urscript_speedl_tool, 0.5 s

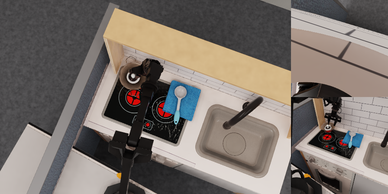R -11 1207 326, -26 96 6, 96 26 -8, 28. Camera 1270, 0 98 21, 100 0 0

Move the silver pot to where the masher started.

speedl(in_tool([-0.011, 0.039, -0.004, 0.24, 0.07, 0.30]), a=5)
rq_move(125)
